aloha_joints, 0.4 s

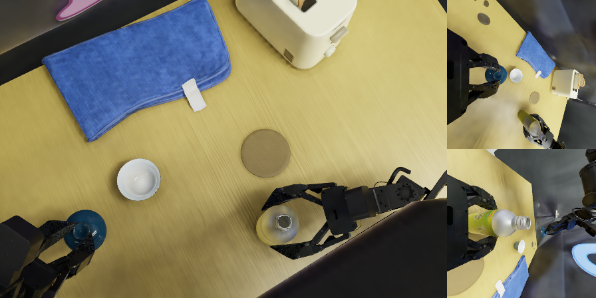R joints 28 -21 11 -82 10 -31 49, 172 -62 81, 24 88 -42, 97 -26 0, 66. L joints 27 32 4 -132 -18 43 -63, 305 218 186, 29 -49 -82, -86 -50 0, 27. Camera 165 31 993, 19 -10 -98, -47 -88 0
[0.469, 0.566, 0.067, -2.310, -0.317, 0.753, -1.097, 0.28, 0.487, -0.362, 0.189, -1.431, 0.170, -0.535, 0.864, 0.70]

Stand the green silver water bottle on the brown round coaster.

[0.470, 0.566, 0.067, -2.311, -0.317, 0.753, -1.097, 0.18, 0.517, -0.370, 0.175, -1.573, 0.157, -0.423, 0.891, 0.58]
